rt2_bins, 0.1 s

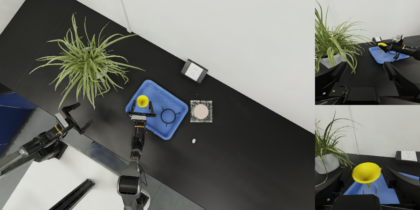R 507 -29 129, 89 46 -7, 46 -89 -4, 68. L 300 188 196, 91 -32 -25, -33 -94 -1, 96. Camera 441 -170 1126, 10 6 -99, 52 -85 0

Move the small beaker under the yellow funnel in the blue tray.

0 128 128 125 128 128 128 88 128 128 128 128 128 128 0
